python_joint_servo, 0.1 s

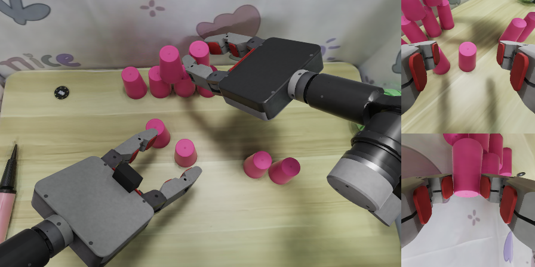R joints -68 101 -137 78 1 -48 9, 629 -20 165, 60 54 -59, -67 74 1, 43. L joints -71 -101 154 -123 29 73 -5, 411 42 126, 53 -52 -67, -70 -71 0, 105. Camera 274 4 707, 30 -4 -95, -3 -100 3
right.servo_j([-1.195, 1.765, -2.397, 1.368, 0.011, -0.833, 0.152])
right.gripper.move(0.043)
left.servo_j([-1.237, -1.770, 2.679, -2.139, 0.498, 1.280, -0.081])
left.gripper.move(0.105)

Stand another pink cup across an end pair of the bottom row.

right.servo_j([-1.205, 1.766, -2.402, 1.345, -0.002, -0.804, 0.147])
left.servo_j([-1.245, -1.777, 2.627, -2.044, 0.470, 1.186, -0.082])
left.gripper.move(0.066)
